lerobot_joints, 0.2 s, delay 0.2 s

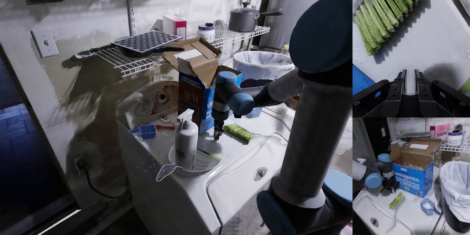R joints -203 -80 127 -136 -90 107, 456 -50 23, 0 0 -100, -77 64 0, 16. Camera 16 537 627, 64 -50 -58, -61 -79 1
{"j1.pos": -203.1, "j2.pos": -80.4, "j3.pos": 126.9, "j4.pos": -136.4, "j5.pos": -90.1, "j6.pos": 106.9, "grip.pos": 19}

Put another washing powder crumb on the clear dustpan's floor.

{"j1.pos": -203.3, "j2.pos": -80.4, "j3.pos": 127.0, "j4.pos": -136.6, "j5.pos": -90.1, "j6.pos": 106.8, "grip.pos": 19}
